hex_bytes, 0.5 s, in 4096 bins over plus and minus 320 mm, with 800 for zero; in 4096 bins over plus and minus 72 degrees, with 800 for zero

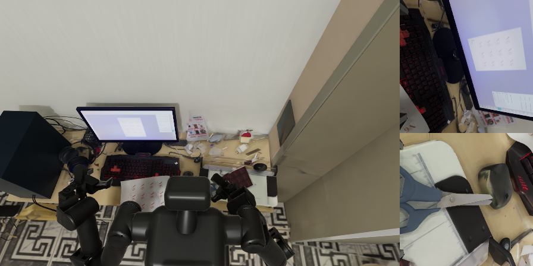R 88 1247 369, -47 82 32, 56 0 83, 107. L -470 1002 376, 32 58 75, 92 2 -40, 107. Camera 1281, 0 85 52, 100 0 0

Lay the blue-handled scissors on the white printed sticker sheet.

8008018027F87FE80A3C9800800800800800800000
